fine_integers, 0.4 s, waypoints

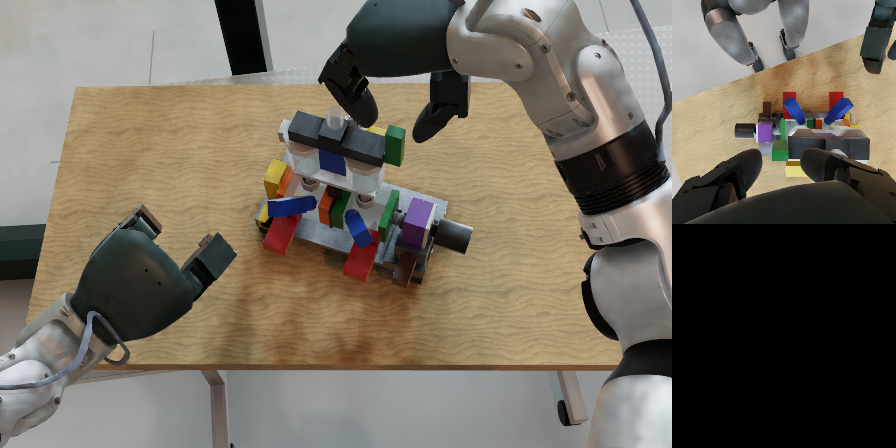R 339 -23 322, -23 9 -97, 34 94 0, 30, tips -27 58 124, -24 95 121, -53 37 50. L 287 160 183, 60 -18 -78, 23 -89 39, 45, tips 21 53 121, 23 105 118, 49 35 47. Camera 1 3 803, 46 3 -89, 1 -100 -3
33897,-2270,32204,-4959,-28500,-676,2994,-2655,5841,12406,-2433,9491,12106,-5253,3695,5024,28719,16033,18263,26591,4945,8442,4475,2099,5312,12070,2275,10544,11805,4909,3468,4651

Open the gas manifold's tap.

34170,-2546,32192,-5185,-28538,-662,3549,-2652,5856,12407,-2420,9446,12094,-5252,3696,5019,28531,19907,21050,26272,9268,2153,5113,2083,5370,12065,2256,10467,11795,4908,3468,4644
